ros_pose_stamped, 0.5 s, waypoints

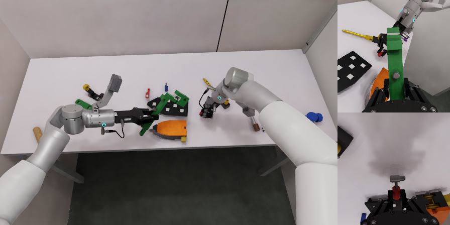R 580 -138 44, 5 29 -96, -98 18 0, 13. L 513 51 160, 20 -93 -29, -79 -33 52, 26. Camera 147 -7 867, 47 1 -88, 0 -100 -1
right_pose: {position: {x: 0.5801, y: -0.1381, z: 0.0442}, orientation: {x: -0.633, y: 0.760, z: 0.096, w: 0.112}}
right_gripper: {position: 0.0133}
left_pose: {position: {x: 0.5128, y: 0.0510, z: 0.1598}, orientation: {x: 0.742, y: -0.309, z: 0.338, w: 0.489}}
left_gripper: {position: 0.0260}

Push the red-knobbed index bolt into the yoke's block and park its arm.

right_pose: {position: {x: 0.5301, y: -0.1180, z: 0.0842}, orientation: {x: -0.638, y: 0.693, z: 0.255, w: 0.218}}
right_gripper: {position: 0.0000}
left_pose: {position: {x: 0.4968, y: 0.0370, z: 0.1558}, orientation: {x: 0.738, y: -0.153, z: 0.258, w: 0.604}}
left_gripper: {position: 0.0000}
